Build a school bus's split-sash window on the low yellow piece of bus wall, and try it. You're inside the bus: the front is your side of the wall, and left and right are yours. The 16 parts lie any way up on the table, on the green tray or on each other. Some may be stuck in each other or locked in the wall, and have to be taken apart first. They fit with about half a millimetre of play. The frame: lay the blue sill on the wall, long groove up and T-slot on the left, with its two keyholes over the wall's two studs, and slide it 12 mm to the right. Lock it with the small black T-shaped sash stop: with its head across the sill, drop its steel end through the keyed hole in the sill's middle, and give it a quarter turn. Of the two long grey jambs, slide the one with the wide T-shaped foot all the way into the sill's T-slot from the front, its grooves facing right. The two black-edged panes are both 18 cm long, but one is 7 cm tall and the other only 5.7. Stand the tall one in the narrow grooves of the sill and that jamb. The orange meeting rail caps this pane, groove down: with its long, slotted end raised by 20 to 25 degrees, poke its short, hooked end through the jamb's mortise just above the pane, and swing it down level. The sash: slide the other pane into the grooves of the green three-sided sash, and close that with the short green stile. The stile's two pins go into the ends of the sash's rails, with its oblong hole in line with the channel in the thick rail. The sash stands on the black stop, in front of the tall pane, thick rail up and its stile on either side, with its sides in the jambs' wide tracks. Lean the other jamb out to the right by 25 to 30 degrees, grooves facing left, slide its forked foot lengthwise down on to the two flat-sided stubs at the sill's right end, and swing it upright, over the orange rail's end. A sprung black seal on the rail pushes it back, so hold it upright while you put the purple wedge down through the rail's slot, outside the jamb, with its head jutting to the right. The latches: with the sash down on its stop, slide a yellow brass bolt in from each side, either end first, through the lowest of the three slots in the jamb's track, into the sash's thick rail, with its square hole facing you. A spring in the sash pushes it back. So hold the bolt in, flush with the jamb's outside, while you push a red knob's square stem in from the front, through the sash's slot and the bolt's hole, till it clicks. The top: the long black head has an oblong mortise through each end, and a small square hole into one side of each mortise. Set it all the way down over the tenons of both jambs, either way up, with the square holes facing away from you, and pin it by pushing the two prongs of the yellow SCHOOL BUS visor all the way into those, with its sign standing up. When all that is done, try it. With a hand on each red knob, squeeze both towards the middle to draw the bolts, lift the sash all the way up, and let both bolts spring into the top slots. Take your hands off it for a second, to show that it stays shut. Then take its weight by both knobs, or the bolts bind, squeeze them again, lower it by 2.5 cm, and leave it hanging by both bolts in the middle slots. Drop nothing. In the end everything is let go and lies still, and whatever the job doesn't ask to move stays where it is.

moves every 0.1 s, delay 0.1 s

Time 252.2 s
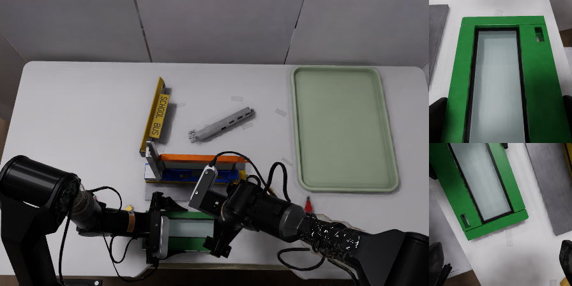C568 R509705285482598507544502590092 L486730283579561499496503400093

R492460509499522512490
R494458509499522513486
R494457509499522513490
R495455509498522514486
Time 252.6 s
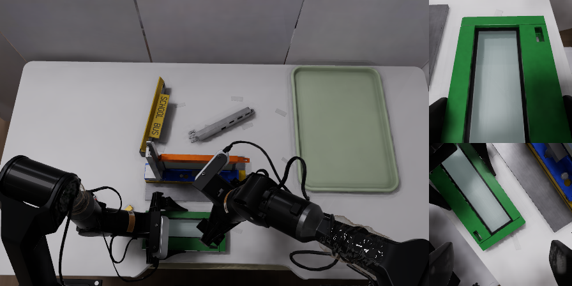C568 R506693288472595511564510576074 L486730283579561499496503400093

R496454509498521514490
R498453509498520515486 L516486504501501499490
R500452508498520516490 L531471507503503498490
R503451507497520516486 L539455511506502495490
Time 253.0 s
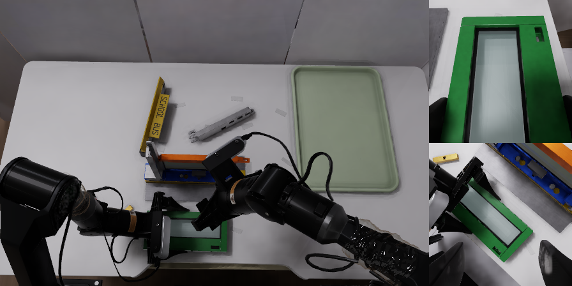C568 R504680291461590517577522560056 L490726284580560498495504400093

R504450507497520516490 L538447513507500493490
R506450506497519517485 L530443513507497492490
R508450506497518517489 L524440515507494491490
R511451505497518517486 L514437519507491489490
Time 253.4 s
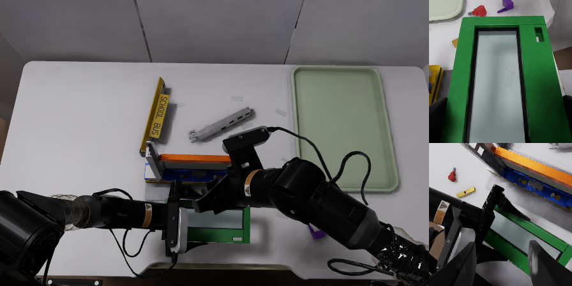C568 R505665293450583525583538540037 L502708287585552503497511401093

R514451505497518517491 L508435523507489488490
R517453504497518517500 L499435528505485487490
R519454504497518517500 L493435532504483486490
R520461504497517515500 L488443532501483486490
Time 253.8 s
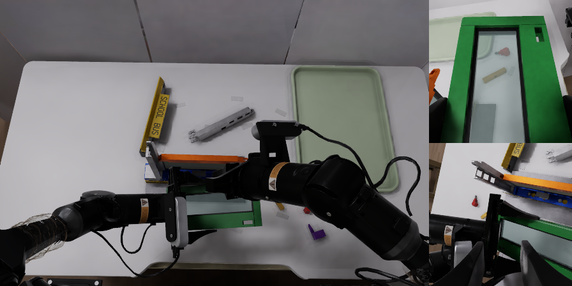C568 R509651295442574533582554521029 L503688292590540516510517402093

R520467504497515513500 L485449532500483487490
R519473504497513511500 L486455529499485488490
R518479503498512509500 L486455527497486486490
R517483503499511508500 L485454528495486485490
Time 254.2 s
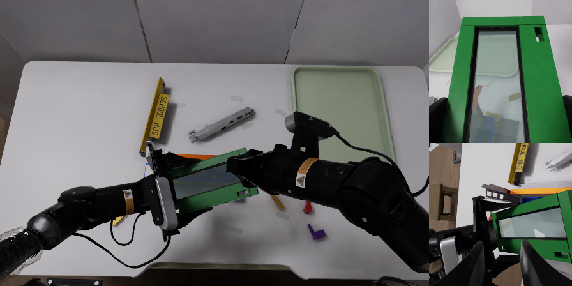C568 R514643296439569540577564506029 L498675300591529529527512404093

R514488502499508506500 L488460523496488486490
R510493502500505503500 L489458522494490484490
R506497501 L489455522492490482490
R503498499 L492452521490492479490
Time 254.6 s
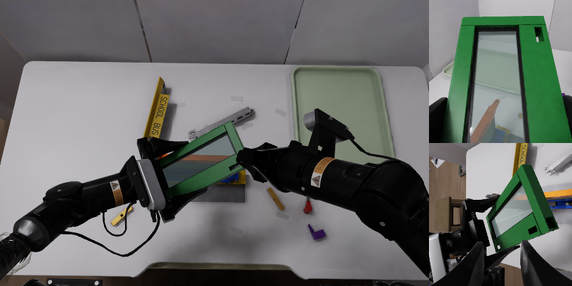C568 R516640297439566543574568500029 L495665306591519537538499408093

R503498499 L493451519489493478490
R503498499 L499454515489495477490
R503498499 L503457512489497477490
R503498499 L512469506491497480490
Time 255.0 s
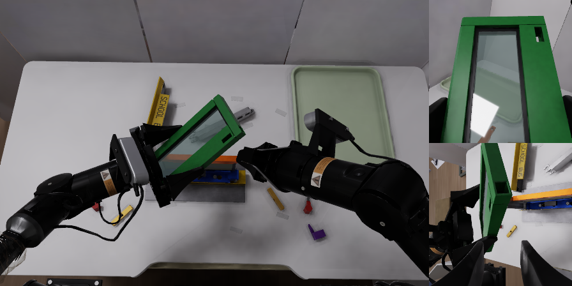C568 R516640297439566543574568500029 L494654310591505541541477412093

R503498499 L519481500492498483490
R503498499 L520490498493498487490
R503498499 L514495500496498491490
R503498499 L509499500498498495490
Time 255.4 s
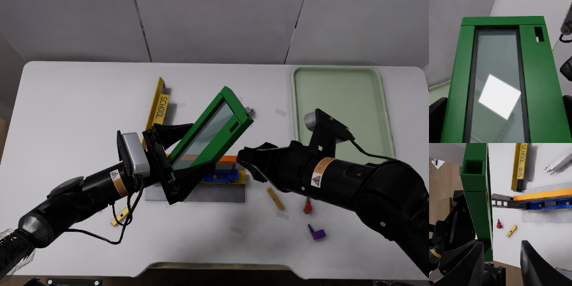C568 R516640297439566544574568500029 L500651309591496541537462415093

R503498499 L507501500500498498490
R503499499 L506501499
R502499499 L505501500501498500490
R502499499 L504502501
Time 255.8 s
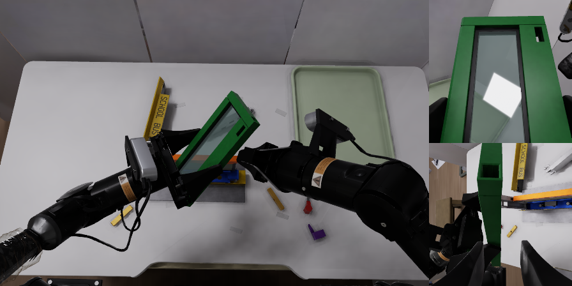C568 R516640297439566544573568500029 L503652307591495541536461415093

R502499499 L504503501500497500490
R502499499 L504504501500497501490
R502499499 L502502502
R502499499 L501500504
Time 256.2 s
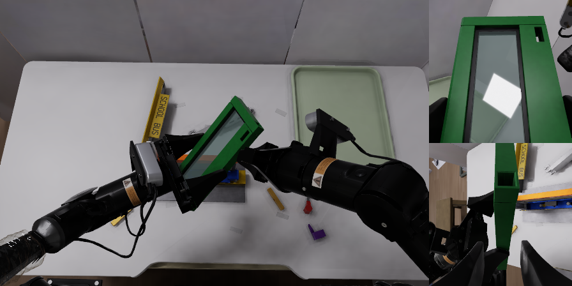C568 R516640297439566544573568500029 L504654306591497542537461416093

L500498504
L500497504
L499497504
L499497504
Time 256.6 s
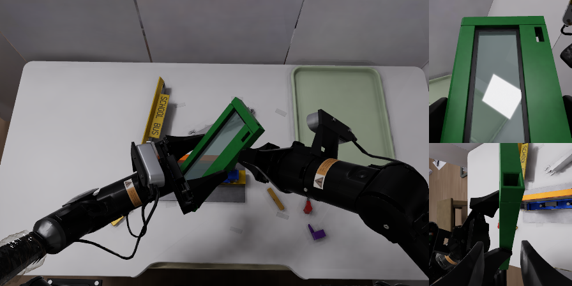C568 R517639297439566544573568500029 L504655306591497542538461416093

L499497504
L499496504
L499496504
L499496504
L499496504
L499496504
L499496504
L500496504
L500496503
L500496502
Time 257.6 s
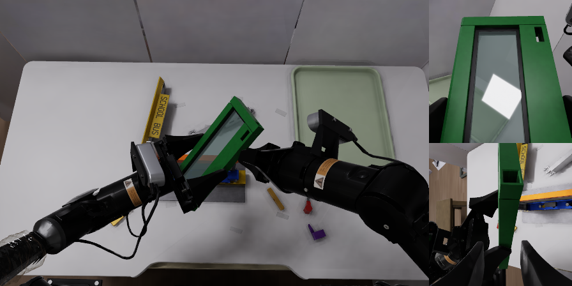C568 R517639297439566544573568500029 L504655306590497543539461417093

L501496501
L501496501
L501496501
L501496501
L501496501
L501496501
L500497501
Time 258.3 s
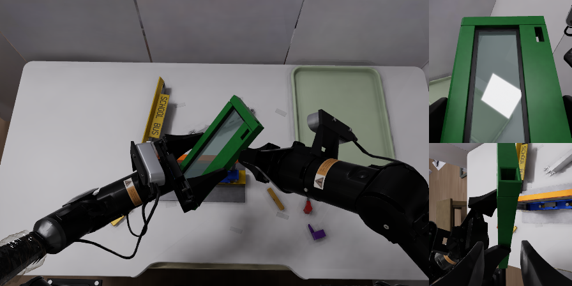C568 R517639297439566544573568500029 L504654307590497543539461417093

L500499500
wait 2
R498504502
R495508504
R492510507
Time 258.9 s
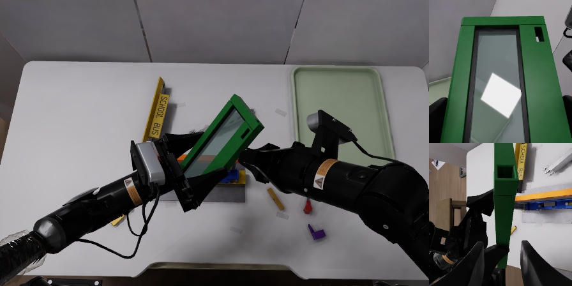C568 R517641297440567544574567499029 L504654307590497543539461416093

R490509509
R488510510
R487511510
R489509508
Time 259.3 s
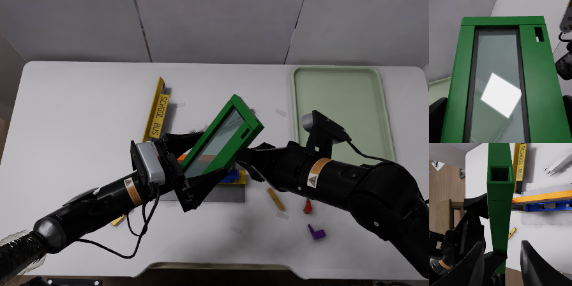C568 R515643299439566544573568499029 L504654307590497543539461416093

R490507508
R490507507
R490508508
R491507507
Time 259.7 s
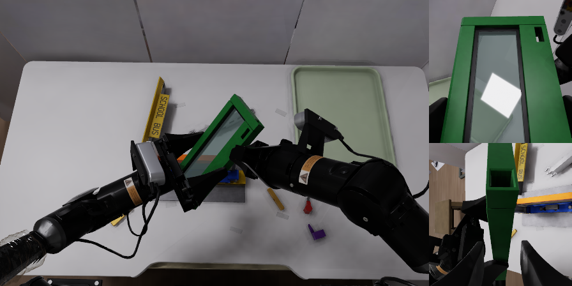C568 R513645300439566544573568499029 L504654307590497543539461416093

R492507507
R491507506
R492506505
R494504504
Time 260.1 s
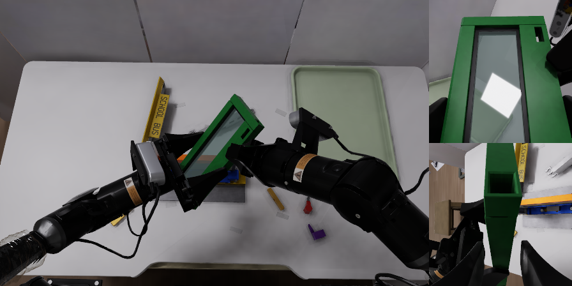C568 R512646301439566544573568500029 L504654307590497543539461416093

R495503504
R496503504
R496503504
R496503504
R496503504
R496503504
R496502503
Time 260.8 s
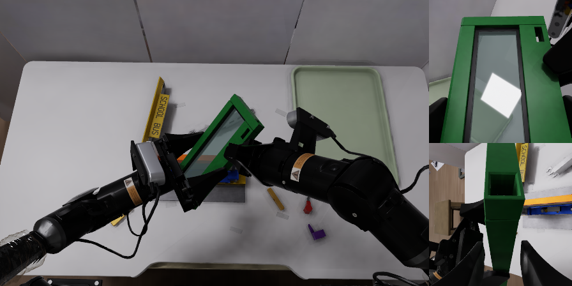C568 R511647302439566544573568499029 L504654307590497543539461416093

R498501501
hold
R499500500501499501471
R499500500501499501471
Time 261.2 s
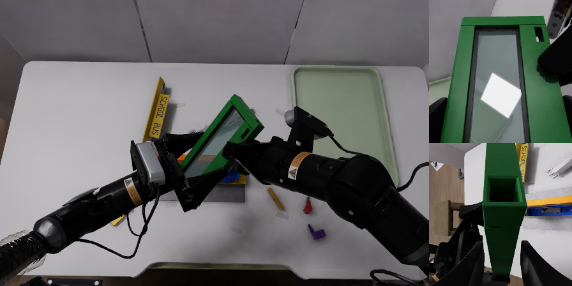C568 R511647302439566545573568500016 L504654307590497543539461416093

R500500499500499500485
R500500499500500500485
R500500499500500500485
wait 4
L500499500500500499514
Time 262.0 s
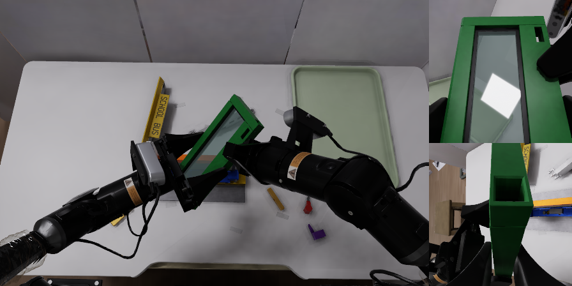C568 R510647302439565545573568501016 L504654307590497544539461417093

L500499500500500499508
L500499500500500500507
R500496500 L500503501
R500494501 L500505501
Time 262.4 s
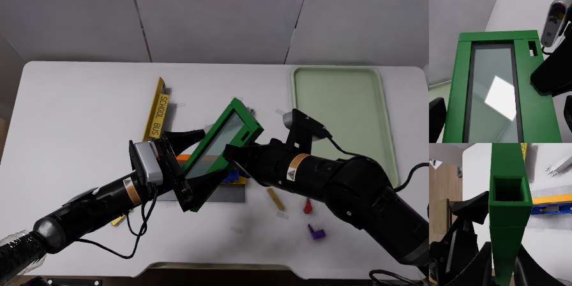C568 R511649302440567544574567499016 L504651307590493543537461416099

R500494501 L500510501498500503500
R499494501 L500512501498500504500
R499493501 L500512501498499504500
R499493502 L500513502497499504500
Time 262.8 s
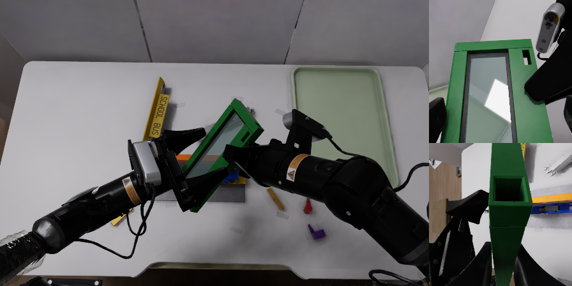C568 R511649302440567543574567499016 L504650306590492543537462415099

R499493501 L500514502497499504500
R499493501 L500514502497499504500
R499493501 L500514501497499504500
R499493501 L500514502497499504500
R499493502 L500514502497499504500
R499493501 L500514501497499504500
R499493501 L500514502497499505500
R499494501 L500515502497499505500
R499493501 L500515502497499505500
R499493501 L500514502497499505500
R499492501 L491515497497499505500
R499491501 L481516492497499505500
R499491501 L475518488497500505500
R499492501 L473520486496500505500
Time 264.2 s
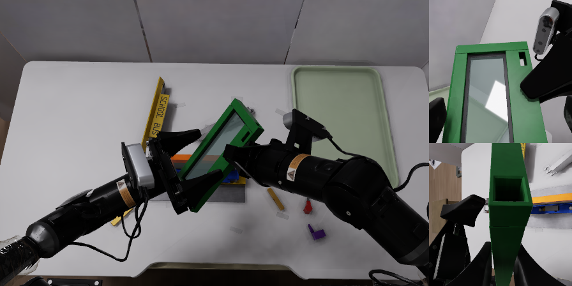C568 R511649302440567544574567499016 L500650304590491543537462415099

R499492501 L476512502498494507500
R499492501 L478503518500488509500
R499492501 L483504523499488510500
R502498501496504503490 L484505532498484512500
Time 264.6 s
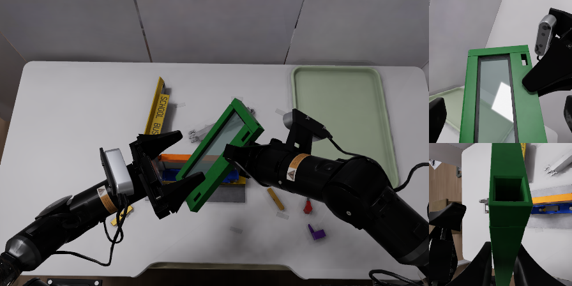C568 R511649302440567544574567499016 L493646306587491549544467417099

R505504500489508504490 L485506538497481513500
R505505499490507504490 L487509533497484511500
R506509498487509504490 L487510534495483512490
R506513497484511504490 L486510536494482513490
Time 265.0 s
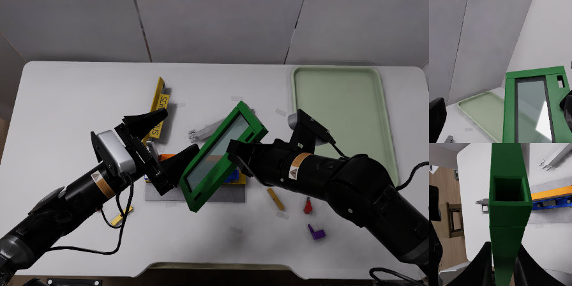C568 R512650302441569542572569488016 L489644316578497562559471425095

R507517496480513505490 L486513538490480516482
R508520495478514505490 L487517535487480518487
R508520494478514504490 L491524526482483519481
R507519494479515504490 L494531518479486520487
